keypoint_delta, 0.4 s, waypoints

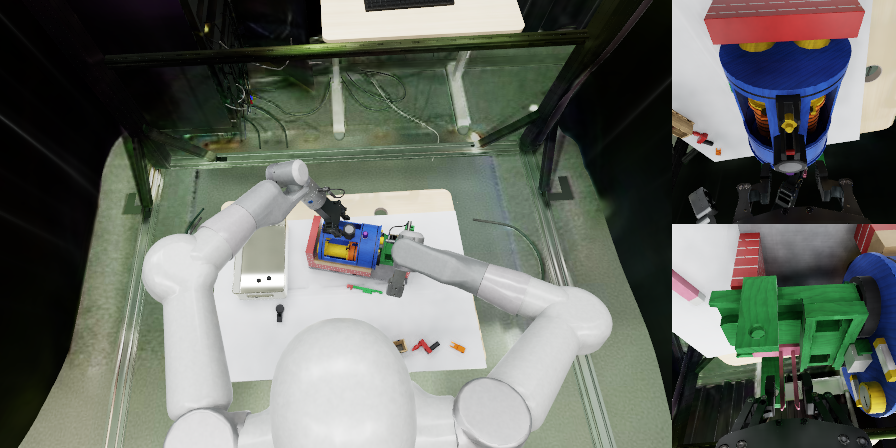R 171 1075 469, 10 87 49, -98 0 18, 25. L -1 1003 481, 48 87 -9, 18 0 98, 43. Camera 1229, -2 90 43, 100 2 0

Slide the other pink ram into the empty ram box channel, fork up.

R499482490503500500495500501 L500500500499500496501500504
